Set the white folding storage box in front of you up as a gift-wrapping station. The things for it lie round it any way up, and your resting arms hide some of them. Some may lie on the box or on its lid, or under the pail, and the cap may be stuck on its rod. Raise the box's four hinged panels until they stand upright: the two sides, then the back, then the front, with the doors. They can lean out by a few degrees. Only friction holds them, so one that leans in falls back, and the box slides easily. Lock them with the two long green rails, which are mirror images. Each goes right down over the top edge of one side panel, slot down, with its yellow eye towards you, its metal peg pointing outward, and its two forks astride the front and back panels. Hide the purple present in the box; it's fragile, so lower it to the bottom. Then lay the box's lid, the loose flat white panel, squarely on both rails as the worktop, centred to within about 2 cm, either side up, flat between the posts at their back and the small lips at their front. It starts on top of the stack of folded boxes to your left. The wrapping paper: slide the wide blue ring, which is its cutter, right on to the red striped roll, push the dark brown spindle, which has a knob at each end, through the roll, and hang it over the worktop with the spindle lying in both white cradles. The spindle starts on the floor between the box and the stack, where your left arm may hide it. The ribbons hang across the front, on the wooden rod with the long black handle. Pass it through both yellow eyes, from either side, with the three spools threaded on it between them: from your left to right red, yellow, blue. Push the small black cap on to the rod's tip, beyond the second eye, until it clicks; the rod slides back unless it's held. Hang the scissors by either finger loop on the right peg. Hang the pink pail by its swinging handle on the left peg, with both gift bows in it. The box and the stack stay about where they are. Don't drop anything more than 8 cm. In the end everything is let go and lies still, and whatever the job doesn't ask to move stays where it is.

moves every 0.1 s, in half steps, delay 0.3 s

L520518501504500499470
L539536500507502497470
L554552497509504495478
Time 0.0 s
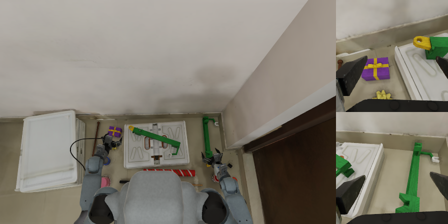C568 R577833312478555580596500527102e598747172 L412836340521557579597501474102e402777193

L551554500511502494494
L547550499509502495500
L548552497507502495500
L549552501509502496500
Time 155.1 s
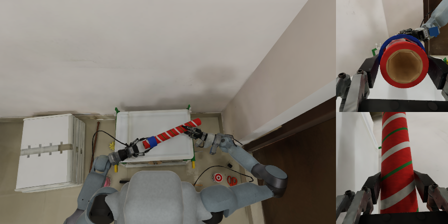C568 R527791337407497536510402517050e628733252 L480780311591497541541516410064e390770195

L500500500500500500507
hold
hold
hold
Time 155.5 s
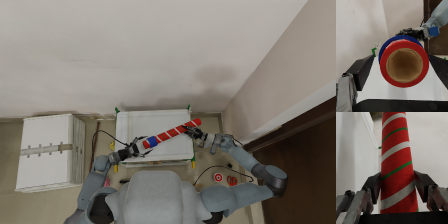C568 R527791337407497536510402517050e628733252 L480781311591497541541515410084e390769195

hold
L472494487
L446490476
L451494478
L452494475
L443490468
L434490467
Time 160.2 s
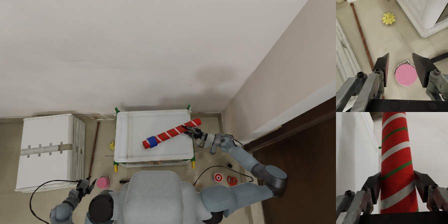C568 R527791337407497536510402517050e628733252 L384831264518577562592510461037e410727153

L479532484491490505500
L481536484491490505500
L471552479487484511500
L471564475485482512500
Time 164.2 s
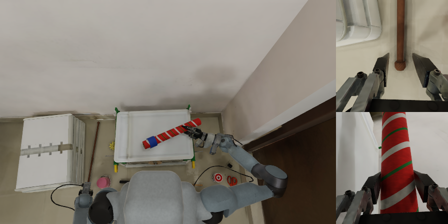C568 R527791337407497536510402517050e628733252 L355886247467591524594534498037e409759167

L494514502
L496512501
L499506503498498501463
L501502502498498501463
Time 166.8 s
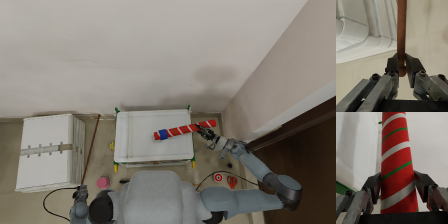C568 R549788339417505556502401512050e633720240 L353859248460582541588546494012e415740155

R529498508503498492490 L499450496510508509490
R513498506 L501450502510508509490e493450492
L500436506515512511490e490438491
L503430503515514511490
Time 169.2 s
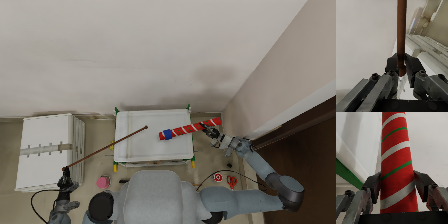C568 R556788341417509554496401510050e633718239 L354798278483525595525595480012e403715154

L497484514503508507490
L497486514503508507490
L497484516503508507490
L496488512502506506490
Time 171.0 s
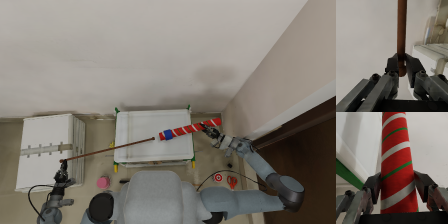C568 R556788341417509554496401510050e633718239 L354789287497516599505599484012e396716158

L528498506
L527500505499500498490
L516500503
L514500503
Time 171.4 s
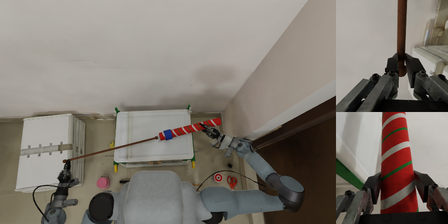C568 R556788341417509554496401510050e633718239 L360788287496516599505599484012e399714156

L514500503
L517500504
L517502504
L519500504
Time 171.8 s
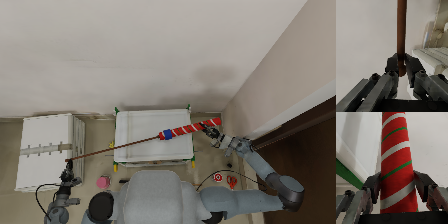C568 R556788341417509554496401510050e633718239 L363788287496517599506598484012e400714155

L513500501
L507500502
hold
hold
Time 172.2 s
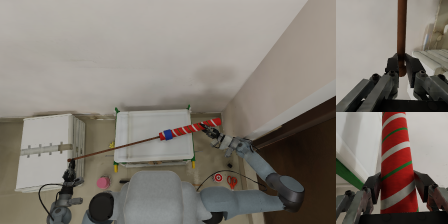C568 R556788341417509554496401510050e633718239 L366788288496517599506598484012e401714155

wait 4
R481498501500502500490 L518500525
R463498503500504500490 L535500549502504499490
R460496500 L540494549504506499490
R454496498501504502490 L535494549502504499490
R449496500 L538496556500504500490
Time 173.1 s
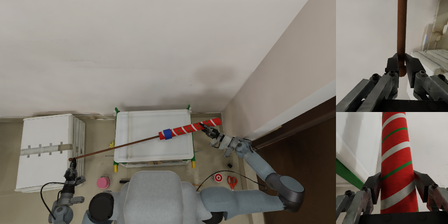C568 R554788341417509556495401510050e633718239 L368788291496517598506598483012e401715155

R438496495498504501490 L546492564502508499490
R438496500 L547494561502508499490
R435494499499504503490 L546496560500506500490
R440494499499504503490 L545496556502506499490
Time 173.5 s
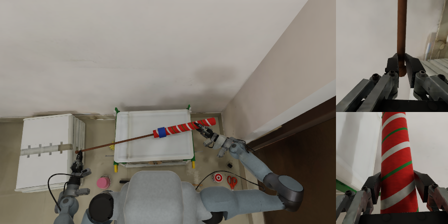C568 R545787342419509559496401509050e633719239 L376788302499517599505598483012e397720158

R438494495499504503490 L548494554502506499490
R437496498500506500490 L550496554499506498490
R439496497 L548492548501508497490
R439494497499504503490 L550494547502506499490
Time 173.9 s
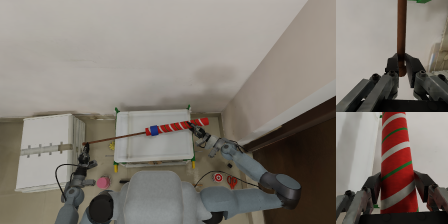C568 R535787343421509561496401510050e632721241 L384788312503516599504599484012e391725162

R438496500499506503490 L553498549500506500490
R441494497 L550494543502508499490
R439494497500504500490e489540511 L549494539502506499490
R436496501500506500490e485546512 L554498542500506500490
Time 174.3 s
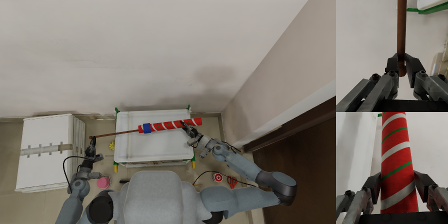C568 R523786344425509565496401510050e631726244 L394788323507517598504598483012e386732169

R441492497499504503490 L552494536502508499490
R450492498501504502490 L543492529502506499490
R458494501 L537498524
R456496497499502503490 L538496522500504500490
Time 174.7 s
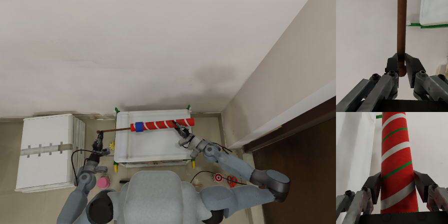C568 R511786344427509568497401510050e629733248 L404787331511516598503598483012e381738176

R467498498 L532496516
R473498497 L522496513500504500490
R484500497 L514498508
R486500497500502500490 L511500507
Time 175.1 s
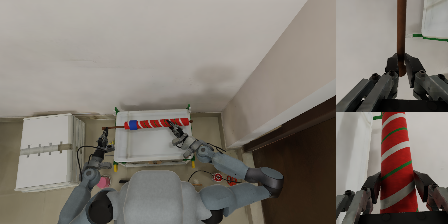C568 R503785345429509570498401510050e626738251 L411787336514517598503598483012e378742181

R484498497 L513502506
R479498495 L514498508500502500490
R482500498 L514498508
R484500497500502500490 L514498508
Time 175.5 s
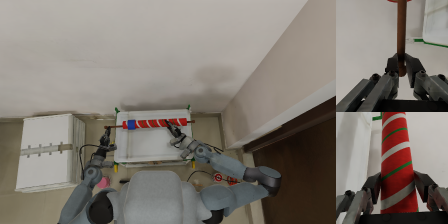C568 R500784345430509571498401510050e625741252 L414786337515517597503598483012e378743183

R487500499 L513498506500502500490
R490500495 L508498503
R494500496
R497500497
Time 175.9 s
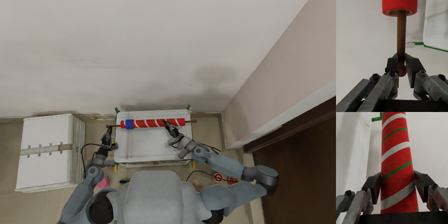C568 R497784345430509571498401510050e624743254 L417786339516517597503598483012e377744184

R497500497
R497500497
R497500497
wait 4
L500500500500500500528
L500500500500500500528
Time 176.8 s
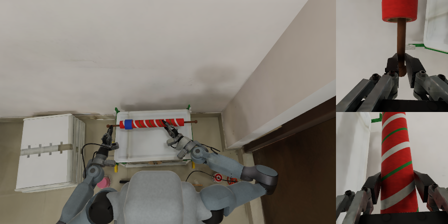C568 R496784345430509571498401510050e623743254 L417786339516517597503598483012e377745185

L500500500500500500523
L500500500500500500508
hold
hold
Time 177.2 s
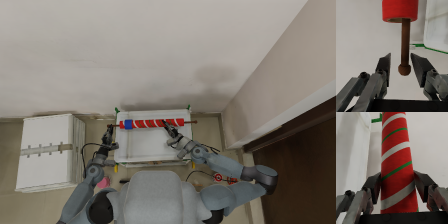C568 R496784345430509571498401510050e623744254 L417786339516517597503598483035e377745185

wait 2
L495496470
L491490442
L492492450
L486502452496500500494
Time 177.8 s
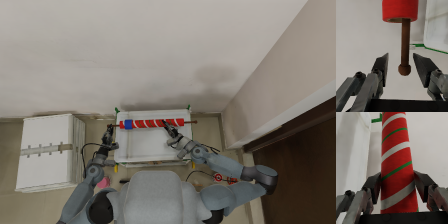C568 R496784345430509571498401510050e623744254 L417786338517516597503598483039e377744184

L480506441492502501494
L474514431487500501500
L484506457494500500500
R499502515491500499490 L479516461489500500500
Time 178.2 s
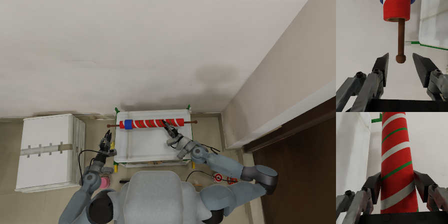C568 R496784345430509571498401510050e623744254 L415786327517518597503598481037e380735175

R501504532482500498490 L470530454481502501500
R501494542480500499490 L462540446477500502500
R501492530489500500490 L474524465486500503500
R501494530489500500490 L473526463485500501500
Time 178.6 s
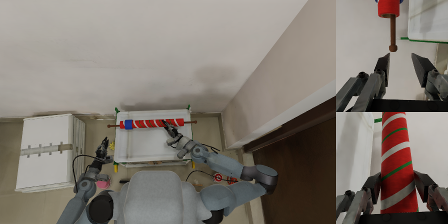C568 R496786345430512571497401514050e623743255 L412788319518524595503597475034e384726169

R501504536478500500490 L467534453481502501500
R503494548478502500490 L460542445477502502500
R502492533489502500490 L471526464484500504500
R501494532489500500490 L471526464484500504500
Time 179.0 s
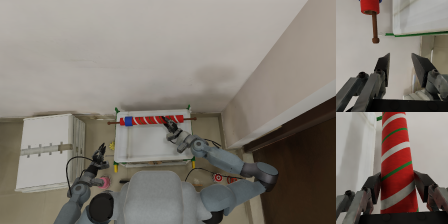C568 R496786352430523568497404529050e623742258 L406794309520538591502592461034e385716166

R501504536480500499490 L470534454481500501500e518482487
R504494550480500499490 L462540444477500502500e523486483
R503494535487500499490 L471524464485500501500
R505496535487502499490e487508518 L483528466485500501500
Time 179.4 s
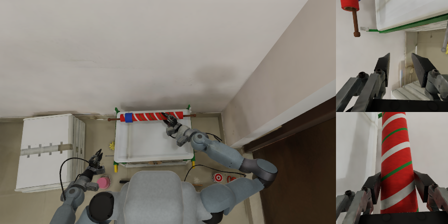C568 R495787359431532565497409541050e621742262 L401801300520549584500586449034e386709164

R502500538480502499490e483510523 L489544453477500502500e514498491
R503496548481502501490 L490550444473498502500e517502487
R506494534489502500490 L501546452477496500500
R506496517 L518548457477498500500
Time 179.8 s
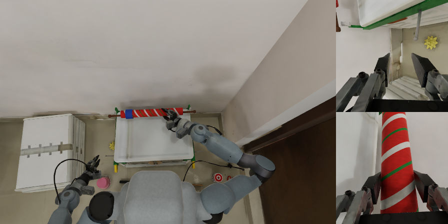C568 R495787365431541559495415553050e619742267 L397808291521561577499579438034e389707162

R503498503 L531552456475498501500e503512497
L522530474485498501500e514520491
L524526478489498498500
L525542465481496501500
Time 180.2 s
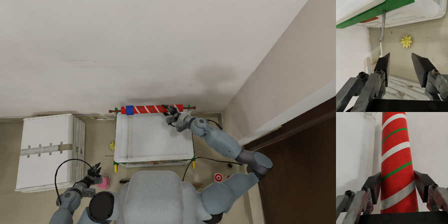C568 R496787370431545557496419559050e617743270 L397819280518574564500565424034e390707162

L533550458477496500500
L528530477485500499500e498518501
L526530477485500499500e497522503
L527540469481496501500
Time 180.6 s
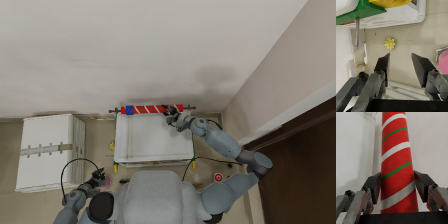C568 R495787370431545557496419559050e617743271 L402827274516582555501555417034e390710162

L534548459477496500500
L525530476485498499500
L528532479487500499500
L534544470480498499500
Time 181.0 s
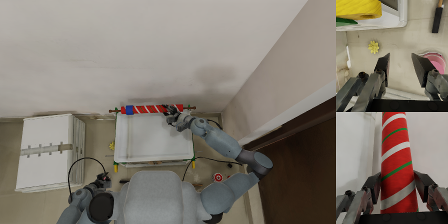C568 R496786370431545557496419559050e617743270 L407835267515589543503543410034e387714164

L540552465478498498500
L525534480487498499500
L529534485489500498500
L539544483484500497500
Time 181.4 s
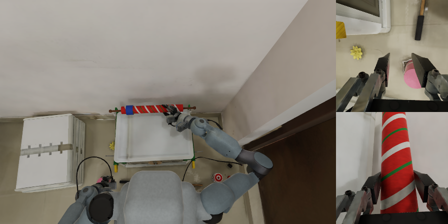C568 R496786370432545557496419559050e617743270 L412842262515593533504532405034e383718168

L549552483483498494500
L533534492490498495500
L534534494490500497500
L544544492488500496500
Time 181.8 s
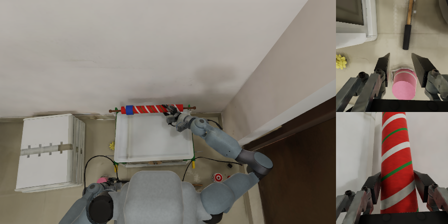C568 R496786370432545557496419559050e617743270 L420851257517596521505520402034e379728174

L553550493485500493500
L532532494490500495500
L536530499492500501500
L550538496488500502500
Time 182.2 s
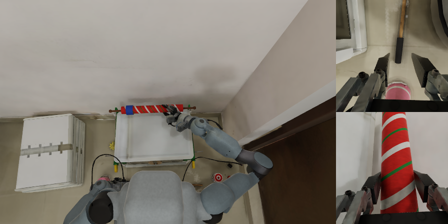C568 R496786370431545557496419559050e617743270 L429859255520597512506511401034e378738180

L566542501489502500500
L540528504494502500500
L544524505493504505500
L550526507493506509500
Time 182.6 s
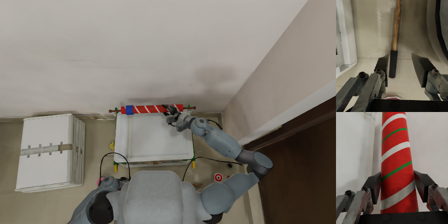C568 R496786370431545557496419559050e617743270 L438866255520598505505504400034e380750185

L562524506493506505500e551572521
L547520506496506506500e555560509
L527512503
L522510502496500501500
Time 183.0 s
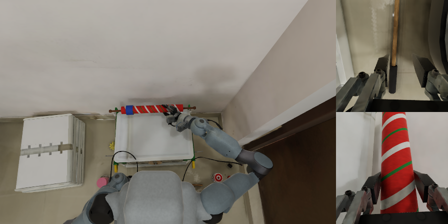C568 R496786370431545557496419559050e617743270 L447872256516599499502499400034e385762191

L520510503495502504500
L526510505497502503500e544532498
L520508503499502503500e547526489
L517508500497500503500
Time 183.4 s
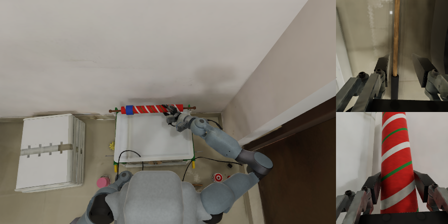C568 R496786370431545557496419559050e617743270 L452874256513599496500497400034e392769192

L513508499
L516506503499502503500
L513506499e534516494
L513504501e538514488
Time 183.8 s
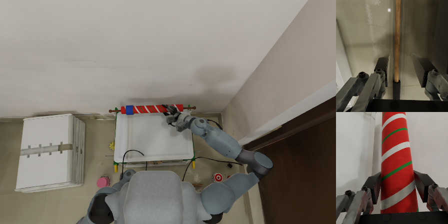C568 R496786370431545557496419559050e617743270 L456876257510599495498495400034e399775192

L507504497
hold
hold
hold
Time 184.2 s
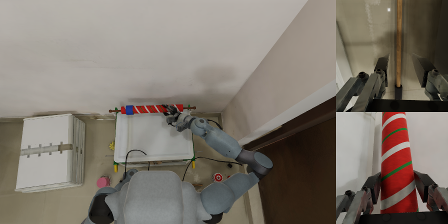C568 R496786370431545557496419559050e617743270 L459877258509599494496495400034e404778192

hold
R496514500 L503526497
R494528500 L509550496
R495536498 L511558494
R497532497 L509550495
R497520499 L505534496e531512497
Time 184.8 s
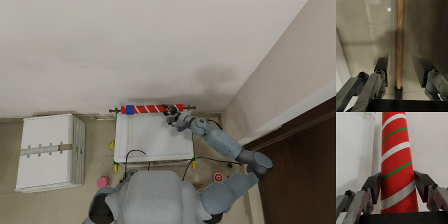C568 R496787371432545558496419558050e617743271 L459880258509599494497495400034e405778192

R497520499 L503520497e528508494
R497524497 L501514497
R497520497 L497510499
R497518497 L500504500498500501466
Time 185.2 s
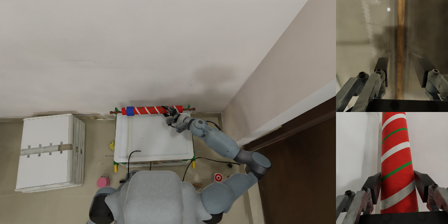C568 R495792371432545557496419559050e616745271 L461889257509599494496494400034e410781192

R496516500 L501500502498500501466
R497520497 L500498504500500500477
R497518497 L501500502500500500491
R497518497 L501500502500500500491
